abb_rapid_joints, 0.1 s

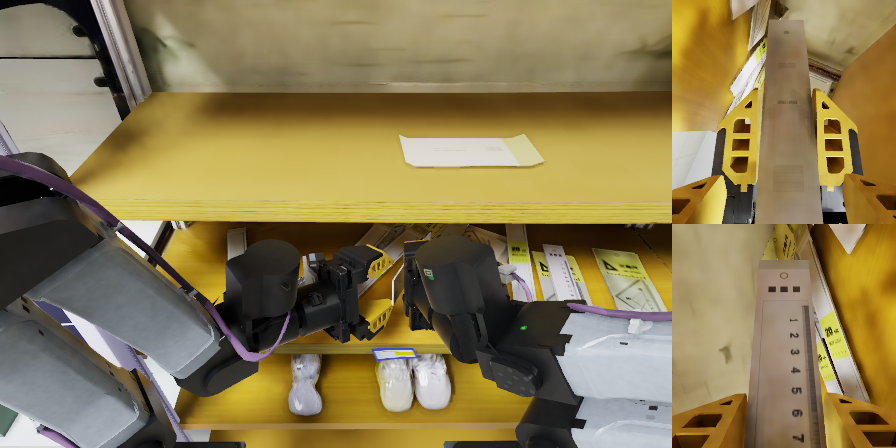R joints 47 49 8 13 34 108, 243 -102 103, 91 16 -38, -38 -3 -92, 34. L joints -52 81 9 62 8 -110, 196 -55 119, 50 -85 -17, 39 4 92, 55. Camera -155 6 526, 76 1 -65, 0 -100 -1
T_ROB_R: MoveAbsJ [47.2,48.7,8.0,13.2,34.3,108.3], vmax, fine, tool0;
T_ROB_R: g_MoveTo 34.2;
T_ROB_L: MoveAbsJ [-51.5,81.0,8.7,62.3,7.9,-109.9], vmax, fine, tool0;
T_ROB_L: g_MoveTo 54.7;

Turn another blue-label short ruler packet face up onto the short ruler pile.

T_ROB_R: MoveAbsJ [38.4,38.9,5.3,7.2,27.8,95.7], vmax, fine, tool0;
T_ROB_R: g_MoveTo 23.9;
T_ROB_L: MoveAbsJ [-49.1,80.5,7.5,61.7,9.8,-101.7], vmax, fine, tool0;
T_ROB_L: g_MoveTo 47.8;
